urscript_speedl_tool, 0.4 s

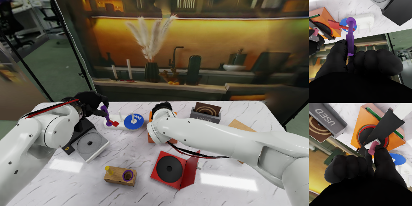R 18 566 433, -25 97 7, -26 1 -97, 17, tips 4 -132 190, 6 -171 191, 10 -130 121, 20 -128 110, 29 -125 98. L -209 434 394, 43 89 14, -29 -1 96, 18, tips -36 142 181, -36 180 182, -16 137 116, -2 136 108, 9 134 100. Camera 702, -2 71 71, 100 2 0

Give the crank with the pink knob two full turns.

speedl(in_tool([0.067, -0.045, -0.018, 0.00, 0.00, 0.00]), a=5) # right
rq_move(219) # right
set_thumb([0.000, 0.000, 0.000]) # right
set_index([0.002, 0.002, -0.001]) # right
set_middle([0.000, 0.000, 0.000]) # right
set_ring([0.000, 0.000, 0.000]) # right
set_little([0.000, 0.000, 0.000]) # right
speedl(in_tool([0.000, 0.000, 0.000, 0.00, 0.00, 0.00]), a=5) # left
rq_move(255) # left
set_thumb([0.000, 0.000, 0.000]) # left
set_index([0.000, 0.000, 0.000]) # left
set_middle([0.000, 0.000, 0.000]) # left
set_ring([0.000, 0.000, 0.000]) # left
set_little([0.000, 0.000, 0.000]) # left
